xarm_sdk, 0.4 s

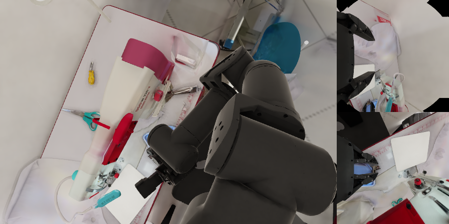R 235 -39 23, 48 22 -85, 79 -53 30, 34. L 272 332 214, 80 -22 -56, -26 -96 0, 108. Camera 96 -239 816, 18 3 -98, -90 -40 -18
right.set_servo_cartesian([234.5, -38.6, 23.3, 160.3, -25.3, 64.9])
right.set_gripper_position(268)
left.set_servo_cartesian([271.8, 332.3, 214.3, 179.8, -55.7, -15.1])
left.set_gripper_position(850)

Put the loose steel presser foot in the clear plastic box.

right.set_servo_cartesian([233.5, -43.8, 28.6, 160.0, -24.5, 64.9])
right.set_gripper_position(0)
